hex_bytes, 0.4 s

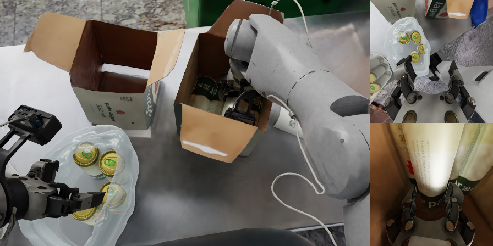R 138 843 388, 2 100 -1, -96 2 29, 73. L -171 580 108, 45 84 29, 87 -33 -37, 86. Camera 912, 0 94 35, 100 0 0

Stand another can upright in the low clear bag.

8447FC8108008008006B6800800800800800800489
